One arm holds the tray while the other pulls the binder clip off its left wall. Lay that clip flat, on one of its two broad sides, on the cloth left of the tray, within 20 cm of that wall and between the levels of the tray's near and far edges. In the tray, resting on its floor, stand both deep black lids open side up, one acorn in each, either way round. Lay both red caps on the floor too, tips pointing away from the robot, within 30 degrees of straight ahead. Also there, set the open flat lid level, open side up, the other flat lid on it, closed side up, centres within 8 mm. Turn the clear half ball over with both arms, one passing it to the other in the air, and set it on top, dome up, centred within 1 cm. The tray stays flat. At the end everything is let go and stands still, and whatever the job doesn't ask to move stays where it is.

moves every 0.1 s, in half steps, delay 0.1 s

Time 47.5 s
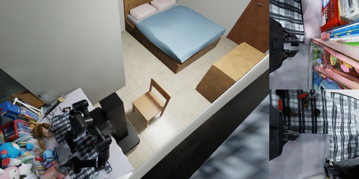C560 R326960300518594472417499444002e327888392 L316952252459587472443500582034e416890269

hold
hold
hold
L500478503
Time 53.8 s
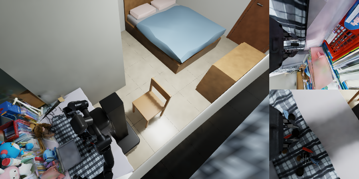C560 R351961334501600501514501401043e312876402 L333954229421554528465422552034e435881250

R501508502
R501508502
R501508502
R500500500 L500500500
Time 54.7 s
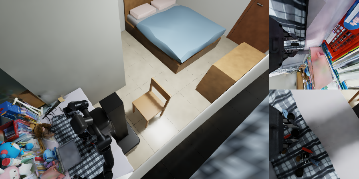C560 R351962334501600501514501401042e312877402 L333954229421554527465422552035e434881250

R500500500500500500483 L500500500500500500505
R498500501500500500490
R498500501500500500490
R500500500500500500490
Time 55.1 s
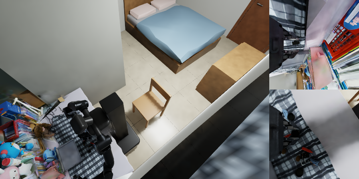C560 R351962334501600501514501401032e312876401 L333954229421554527465422552041e435881250

R495476497500498500490 L520490490
R489452493500494500490 L541482481
R468438469497460500490 L546462497479514496500
R447436452496428501490 L537448522458528495500
R413452428494412505490 L530452570439548494500
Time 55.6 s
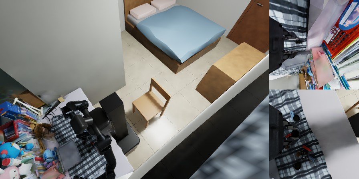C560 R350954332504600502534501406032e307871399 L340949228423558527467429562041e443878248

R396472416495408507490 L535470605430558492500
R391486407495404507490 L535486635431568490500
R394490408495402507490 L539498643434572488500
R397492411497404505490 L539500643438576485500e496488488
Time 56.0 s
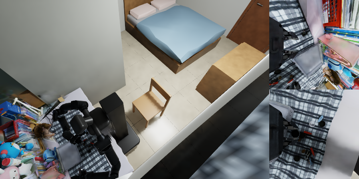C560 R331950316503600500590497458032e297857379 L348945249441578520503477597041e453872245

R402490414498408507490 L533496642443580486500e469498486
R415494424498422507490 L529494640450584486500
R434498435499430506490 L532494640454586483500
R455512456500444503490 L531494639458590482500
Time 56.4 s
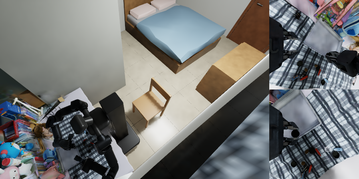C560 R316950302501600500600499510032e298848360 L355945272459590516550507586041e446871243

R471522469500454503490 L529494637461592480500
R483526485500472503490 L532496628465592479500
R492522493500484503490 L532496625470594478500
R496512498501494502490 L527506599475586481500
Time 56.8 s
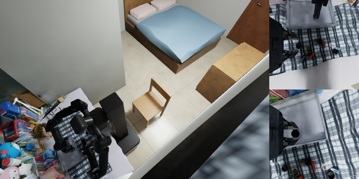C560 R311955297500600499593500538032e301845352 L363945304486598511595510529041e413867242

R499504498 L519512582482576484500
Re501512504 L512526551486558486500
Re499512508 L507534535490548487500
R504502499 L504532515493532491500
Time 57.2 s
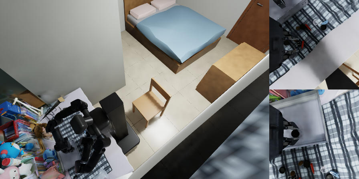C560 R310955297499600500592501538032e301846352 L367949318501600506599500484041e387860250

L499522506493520495500
L499512498496508498500
L499504498e504506502
Le506506498
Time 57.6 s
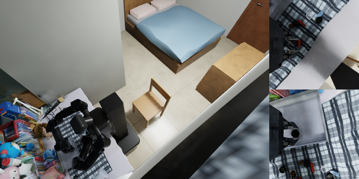C560 R311955297500600500592500538032e301847352 L367952319503600503597498475041e382858253

hold
hold
hold
hold
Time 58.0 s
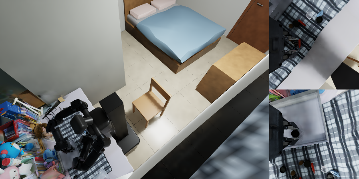C560 R311955297500600500592500538032e301847352 L367952319504600503597497475041e383858253

hold
R500504503 L497506500500500500518
R500506503 L497512500500500500518
R500508500 L497514500500500500513
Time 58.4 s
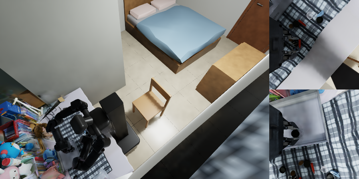C560 R311955297500600500592500538032e301847352 L367953318504600503597497476051e383858253

R500508500 L498514501
R500510500 L498514501
R502510499 L500514500e512518503
R503510498 L501514502e514520502
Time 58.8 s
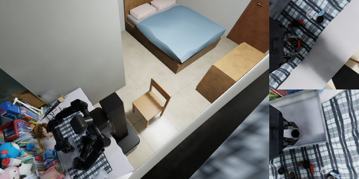C560 R310957297500600500593500538032e302848352 L366955319503600503597498476059e383860254

R503510498e502514506 L506518501
R503510498e503516508 L501514502
R506510501 L500514500
R501510502 L500516500
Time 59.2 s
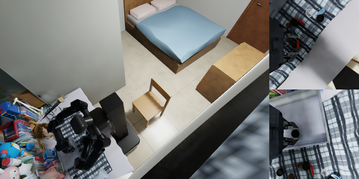C560 R311959297500600500592500538032e302850352 L366958319503600503597497476059e385862254

R500508500499498498490 L500516500e514518504
R502506499 L503514500e515520503
R500506500 L508516501
R500504500 L503512500
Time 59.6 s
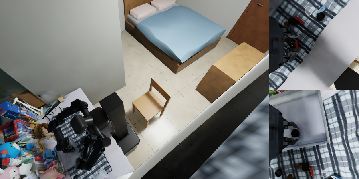C560 R310960297500600500592500539032e303851353 L366960319503600503597497476059e387865254

L500510500
L500508500
Re502512506 L502508499
Re502512506 L503508500e514516502
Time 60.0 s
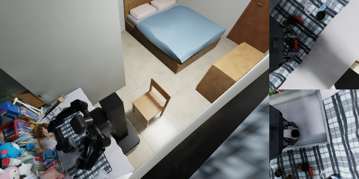C560 R310960297500600500592501540032e303851353 L365962319503600503597497476059e388866255

R506502501 L503508500e517518502
L506510501
L501508502
L500508500
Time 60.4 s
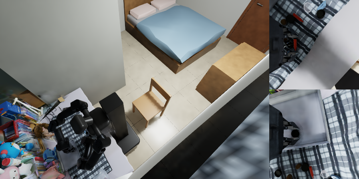C560 R311961297501600500592499539032e303852353 L366963319504600503597497476059e389868255

R500500500 L500500500
R500500500
hold
hold
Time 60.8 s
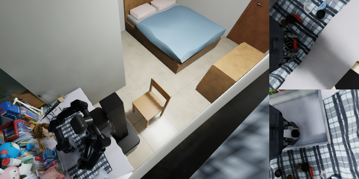C560 R311961297501600499592500539032e303852353 L366963319504600503597497476061e389868255

R500500500500500500514 L500498500500500500475
R500500500500500500510 L500496500500500500475
R498500501500500500508 L497496500501500502482
L496496498500500503492
